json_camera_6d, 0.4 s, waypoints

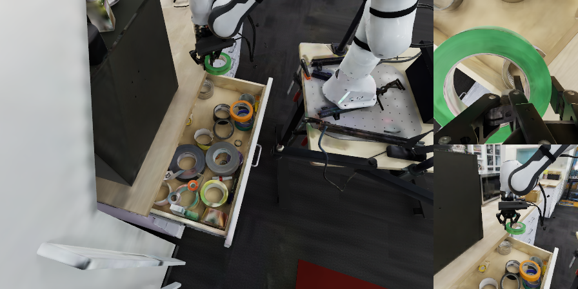R -40 -337 1005, 3 48 88, -94 32 -15, 26. Camera 798, 0 -45 -89
{"arm": {"position": [-0.040, -0.337, 1.005], "rotation": [0.351, 0.817, -0.457, -0.936, 0.320, -0.145], "gripper": 0.026}}

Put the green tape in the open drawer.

{"arm": {"position": [-0.009, -0.290, 0.995], "rotation": [0.578, 0.728, -0.369, -0.816, 0.519, -0.255], "gripper": 0.000}}
